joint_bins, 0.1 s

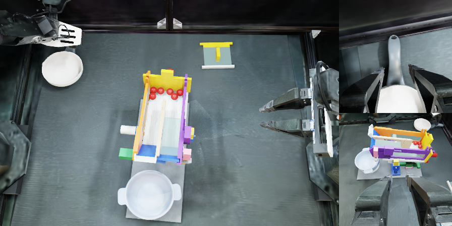R joints -10 -55 49 7 35 -8, 29 -192 306, 8 87 -48, 100 -8 1, 20. L joints 58 5 40 33 21 -53, 353 300 50, 48 -7 -88, -13 -99 1, 37. Camera -173 -23 868, 35 2 -94, 2 -100 -1

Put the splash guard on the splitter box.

128 128 128 128 128 128 90 127 117 128 117 137 140 163
